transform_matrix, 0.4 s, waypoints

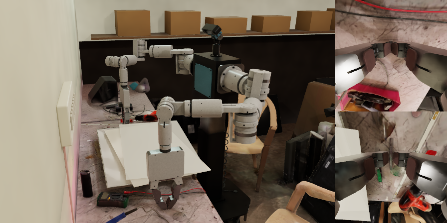R 484 -363 32, 0 0 -100, -10 -99 0, 25. L 552 563 4, -1 0 -100, -99 14 1, 15. Base. Camera 982 1631 876, -36 -87 -34, -93 38 0
right matrix: 0.995 -0.104 0.000 0.484 -0.104 -0.995 -0.003 -0.363 0.001 0.003 -1.000 0.032; gripper: 0.025
left matrix: -0.136 -0.991 -0.006 0.552 -0.991 0.136 -0.001 0.563 0.002 0.005 -1.000 0.004; gripper: 0.015
base: 0.000 0.000 0.000

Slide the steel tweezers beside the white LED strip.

right matrix: 0.995 -0.105 -0.001 0.484 -0.105 -0.995 -0.003 -0.363 0.000 0.003 -1.000 0.024; gripper: 0.031
left matrix: -0.135 -0.991 -0.006 0.552 -0.991 0.135 -0.001 0.564 0.002 0.006 -1.000 0.004
